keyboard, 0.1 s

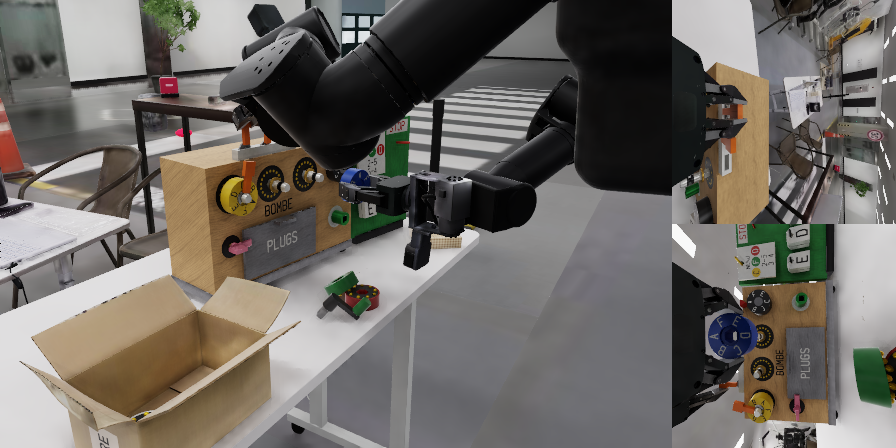R 36 284 1023, -76 -1 65, -65 1 -76, 66. L -161 155 1001, -63 54 56, 66 -1 75, 22. Camera 500, 0 33 94, 100 0 0

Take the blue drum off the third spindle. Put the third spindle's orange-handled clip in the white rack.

R> x41 L> r1 q1 z14
